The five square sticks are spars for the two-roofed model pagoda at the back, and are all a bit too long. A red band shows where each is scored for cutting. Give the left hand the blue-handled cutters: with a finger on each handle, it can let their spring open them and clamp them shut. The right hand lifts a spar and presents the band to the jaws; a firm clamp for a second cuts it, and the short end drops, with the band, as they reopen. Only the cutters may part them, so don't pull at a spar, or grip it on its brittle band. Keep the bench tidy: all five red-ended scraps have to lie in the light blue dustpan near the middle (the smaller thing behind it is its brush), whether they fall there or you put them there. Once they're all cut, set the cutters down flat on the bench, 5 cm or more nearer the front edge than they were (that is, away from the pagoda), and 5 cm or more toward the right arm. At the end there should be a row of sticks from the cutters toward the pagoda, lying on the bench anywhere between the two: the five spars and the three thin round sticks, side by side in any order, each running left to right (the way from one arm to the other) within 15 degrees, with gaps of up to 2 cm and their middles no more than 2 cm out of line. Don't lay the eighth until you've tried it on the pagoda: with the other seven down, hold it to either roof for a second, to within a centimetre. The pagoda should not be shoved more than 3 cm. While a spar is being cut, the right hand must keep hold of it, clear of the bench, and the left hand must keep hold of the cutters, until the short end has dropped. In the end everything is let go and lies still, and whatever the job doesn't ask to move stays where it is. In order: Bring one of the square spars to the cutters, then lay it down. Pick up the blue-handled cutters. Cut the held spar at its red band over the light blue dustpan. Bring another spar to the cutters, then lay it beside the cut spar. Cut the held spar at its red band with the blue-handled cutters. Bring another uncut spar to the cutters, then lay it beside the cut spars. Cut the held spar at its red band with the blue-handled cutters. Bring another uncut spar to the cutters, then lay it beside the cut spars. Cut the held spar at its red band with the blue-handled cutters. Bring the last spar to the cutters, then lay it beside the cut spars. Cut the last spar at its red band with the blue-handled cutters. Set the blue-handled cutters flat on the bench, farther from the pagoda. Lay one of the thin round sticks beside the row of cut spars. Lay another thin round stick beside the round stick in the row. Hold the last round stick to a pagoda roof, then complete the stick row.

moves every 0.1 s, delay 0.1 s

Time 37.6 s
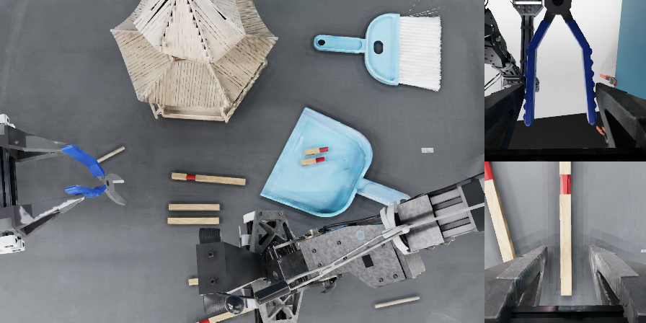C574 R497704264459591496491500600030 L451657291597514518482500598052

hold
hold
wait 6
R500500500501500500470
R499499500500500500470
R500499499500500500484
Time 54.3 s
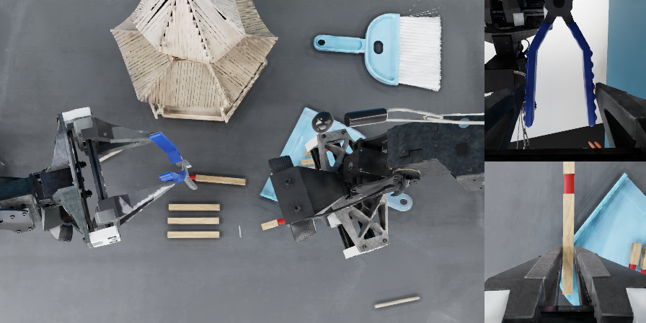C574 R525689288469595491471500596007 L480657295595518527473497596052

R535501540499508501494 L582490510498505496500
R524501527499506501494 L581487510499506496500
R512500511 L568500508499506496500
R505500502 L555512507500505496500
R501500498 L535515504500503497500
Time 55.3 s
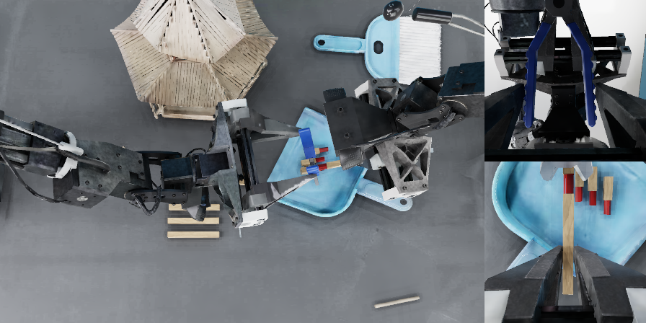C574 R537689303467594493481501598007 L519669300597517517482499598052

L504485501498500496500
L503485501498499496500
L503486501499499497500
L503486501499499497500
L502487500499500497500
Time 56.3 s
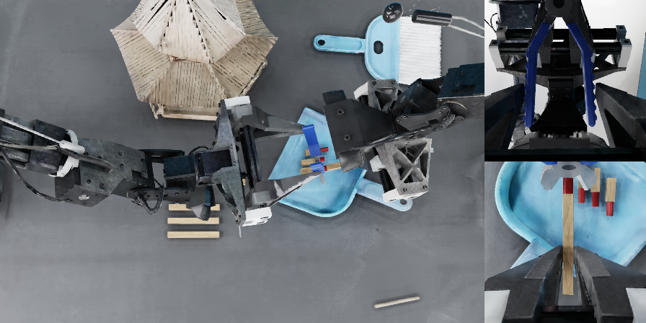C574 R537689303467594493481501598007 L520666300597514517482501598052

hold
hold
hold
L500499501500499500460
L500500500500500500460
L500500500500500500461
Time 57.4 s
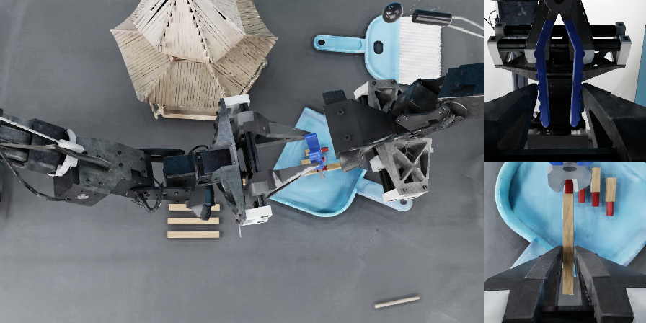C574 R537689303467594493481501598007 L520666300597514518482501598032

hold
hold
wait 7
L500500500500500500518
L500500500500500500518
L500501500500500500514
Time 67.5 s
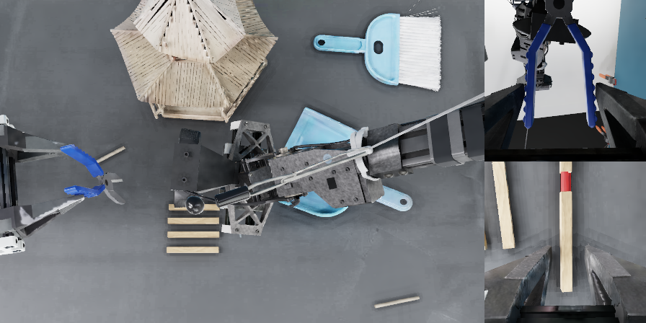C574 R491703300461590519509483598024 L451656291597514519481500598052

hold
hold
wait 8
R500499501500500500477
R500499501500500500477
R500499500500499500490
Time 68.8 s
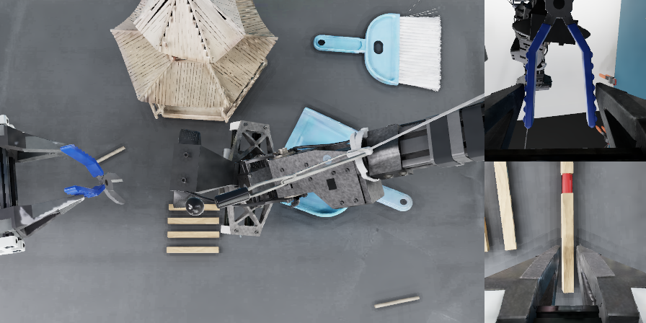C574 R490703300461590519509483598009 L451656291597514519481500598052

R500499501500500500494
R500499500500500500494
R500499501500500501494
R500490500
R501483500
R509463501500499499494 L509499501501498501500
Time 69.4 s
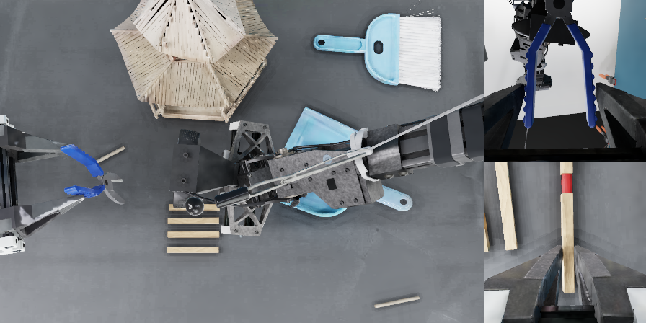C574 R491703300461590519508483598007 L451656291597514519481500598052

R515446500499497498494 L519499503502496502500
R538455500495493496494 L542496506501493502500
R559473500492489494494 L559494507501492502500
R574493502491489494494 L572493509500494501500
R578500501490490495494 L578493509499497499500
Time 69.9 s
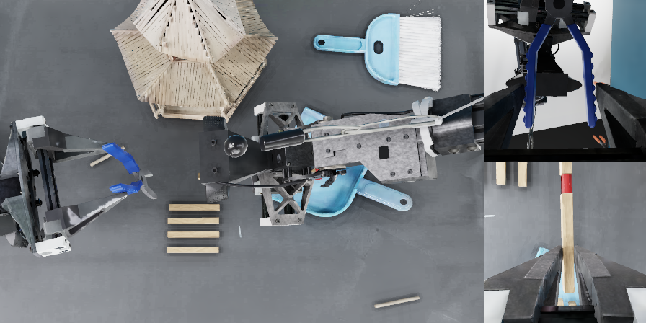C574 R505688299465593510493487599007 L466657292595517525475496597052

R575504499490493497494 L581493509498500498500
R570505498491495499494 L582492509498502497500
R553505498493497500494 L582490509498504496500
R539505499495499500494 L581489510498506496500
R523505499497500500494 L567500510499505496500
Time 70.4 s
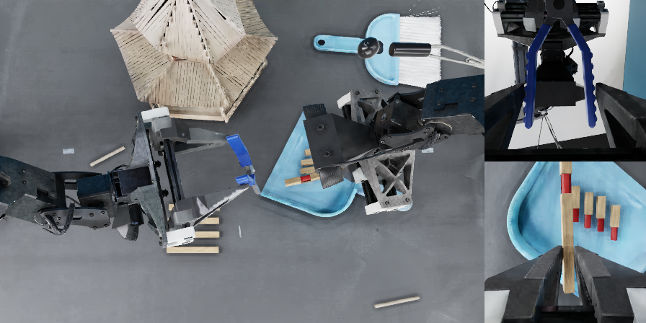C574 R533687299467594495480498598007 L501657294596517522478499597052

R512505499 L554513510500503496500
R506505499 L534516506500502496500
R505506500 L520512505500500496500
R505505500 L510503505500499497500
R504505500 L507496505499499496500
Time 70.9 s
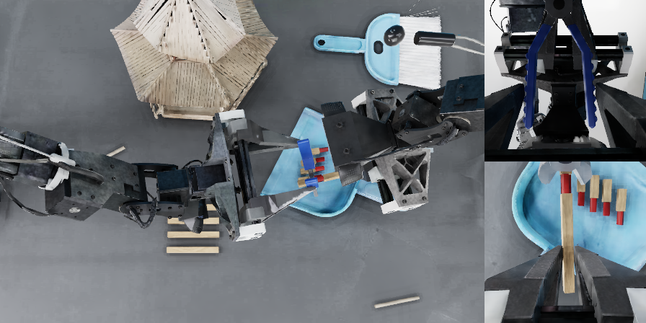C574 R536688299466594494480499598007 L519667296597517517483499599052

R503504500 L505490505499499496500
R502503500 L503488506499499496500
R502502500 L503487506499498496500
R501502500 L503486506499498496500
L503486506499498496500
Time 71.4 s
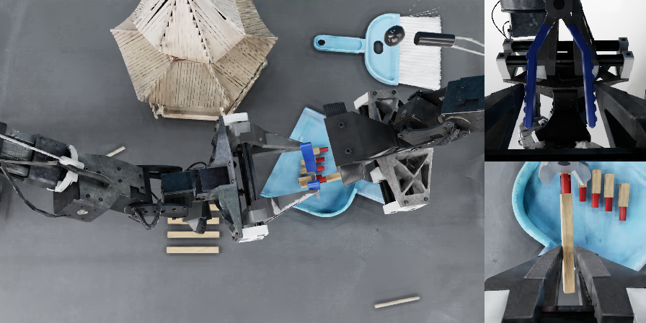C574 R537688299466594493480500598007 L519669295597516516483499599052

L503485505499499496500
L502488505499499497500
L501489503
L500491501
L500492500
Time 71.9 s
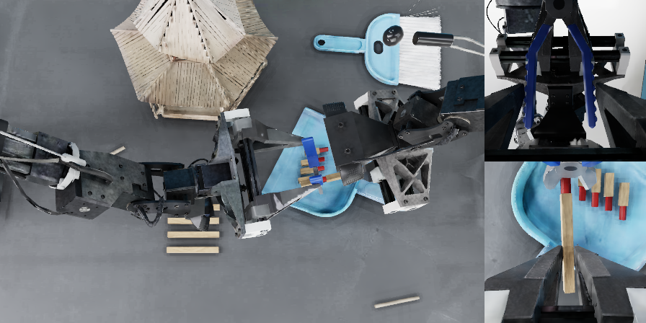C574 R537689299467594493480500598007 L520668297597515517482500598052

L500494500
L500496500
L500497500
hold
hold
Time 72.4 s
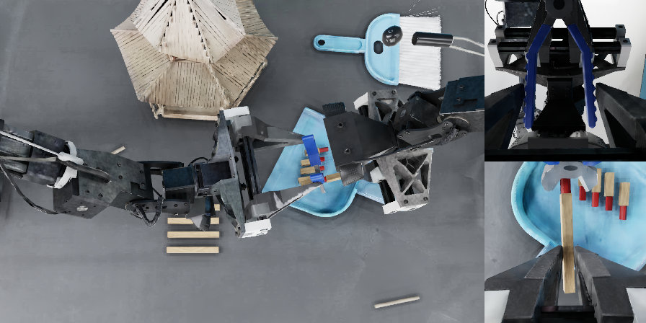C574 R537689299467594493480500598007 L520666297598514517482500598052

hold
hold
L500501500500500500460
L500500500500500500460
L500500501500499501460
L500501500500500501469
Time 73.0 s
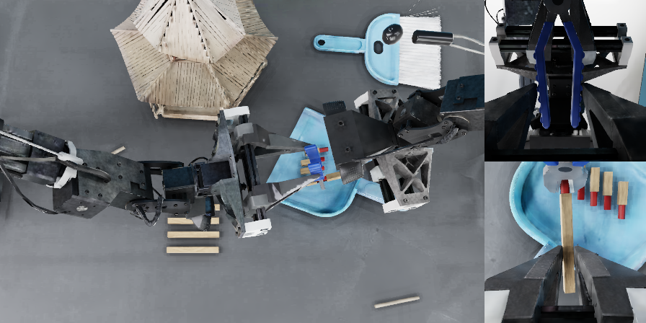C574 R537689299467594493481500598007 L520666297598513518482501598033

L500502500500500501469
L499502499501500500469
hold
hold
hold
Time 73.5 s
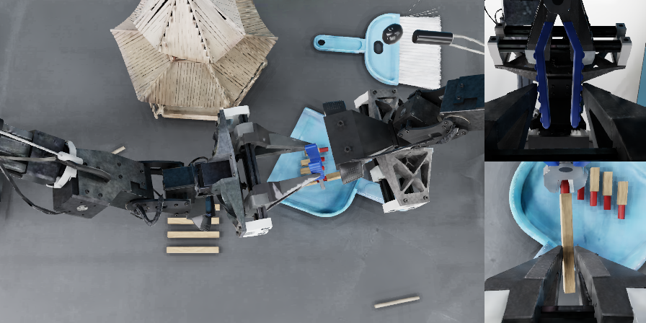C574 R537689300467594493481500598007 L520666297597514518482501598032

hold
hold
hold
hold
hold
L500502500
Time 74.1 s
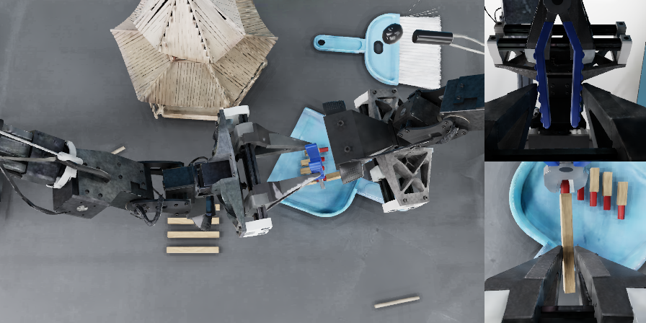C574 R537689300467594493481500598007 L520665297597513518482501598032

L500502501
L499503500
L499503500
L500502500
L500502500
L500502500
L500502499
L500502499
L500502500
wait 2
L500501500499500501518
L500501500499500501518
L500500500500500500514
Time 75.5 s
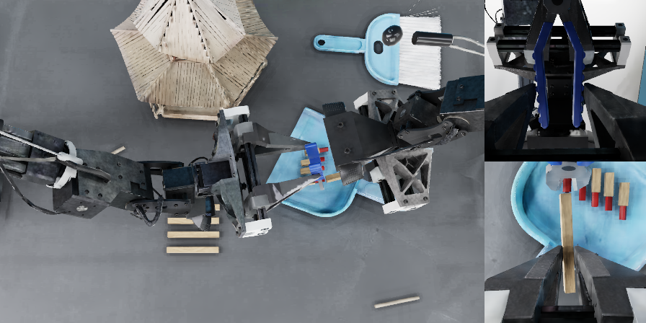C574 R537689299467594493480500598007 L520666297597514518482501598043

hold
hold
hold
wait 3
L493493499
L486488498
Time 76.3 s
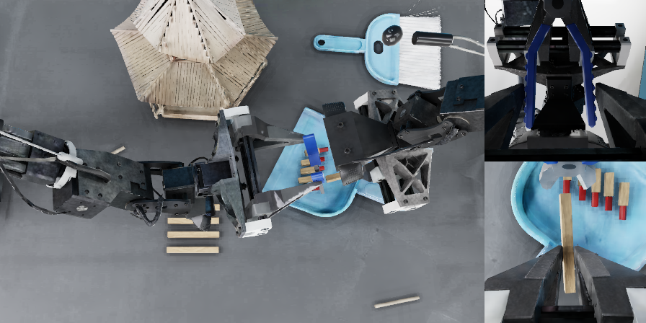C574 R537689299467594493480500598007 L520666297597514518482501598052

L471476487493499500500
L460467476485498499500
L459475459473497499500
L462488451465495499500
L465497449460494501500
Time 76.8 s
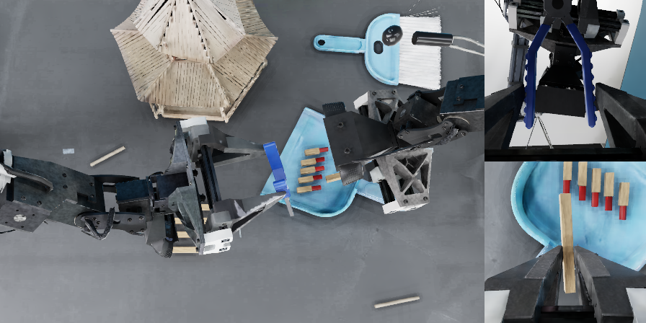C574 R537689299467594493480500598007 L507658289596518520477522595052

L467499451459494502500
L468500453459493503500
L468500453459493503500
L468501453458492505500
L468503454459492507500
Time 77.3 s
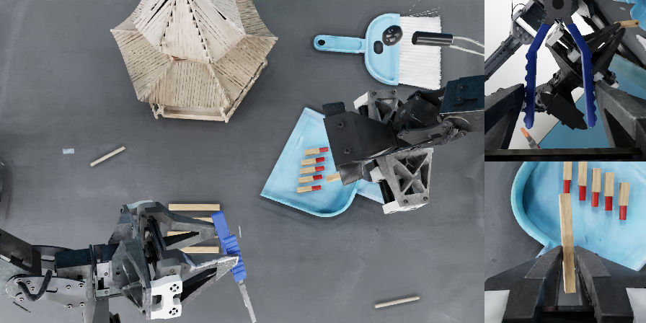C574 R537689299467594493480500598007 L493659268593533515465570562052

L468504455459491508500
L470503455459490509500
L470504457460489511500
L469505457461488512500
R491498495 L468509459462486514500
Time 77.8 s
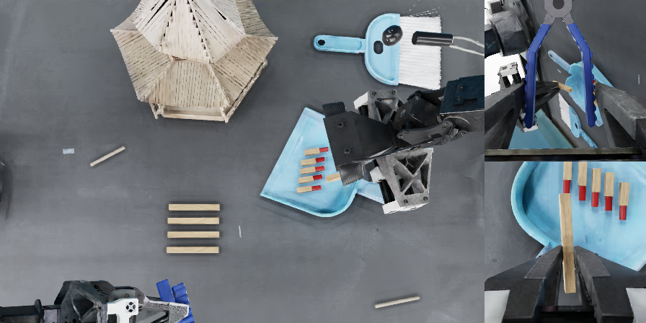C574 R537689299467594493480500598007 L478664252585553507447584507052

R483498490 L467511460463485516500
R463497479 L467515465466483518500
R447496470 L468518467467481519500
R435497464501501500494 L475521473470478519500
R431499462501503500494 L481523477473476520500
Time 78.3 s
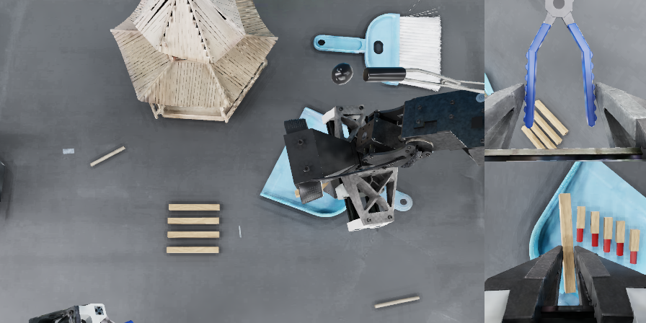C574 R523688292467594494483501598007 L463673239567574497434557451052

R428501461501505502494 L491526485476474520500
R427502462501506504494 L499527492478471519500
R428506462501508505494 L509529501480467517500
R429508462500509507494 L516529505482466516500
R448517472500507506494 L518535505485470513500
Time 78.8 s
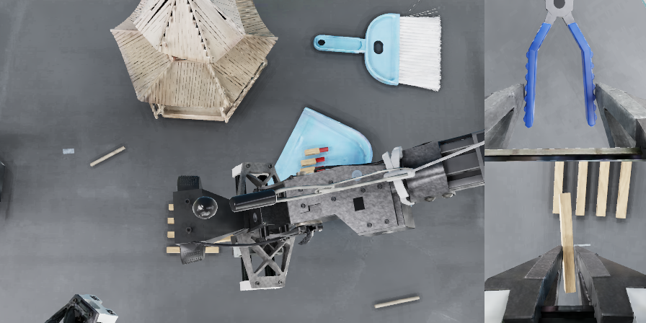C574 R492691275464593498495500600007 L459685237544590496455518412052

R466526482501504505494 L517541505487473511500
R482523493501501504494 L512536500491483506500
R489516497500500503494 L509528497494492502500
R493506499 L506518495497498500500
R495500499 L504512495
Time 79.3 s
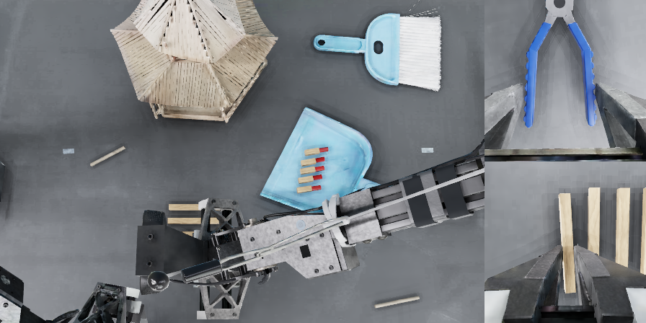C574 R481703269461592500499500600007 L464700240533594496483502401052

R496497500 L503507496
R497497500 L503503497
R498497500 L503501497
R498497500 L502501497
R498497500 L502501497
R498497501 L502501497
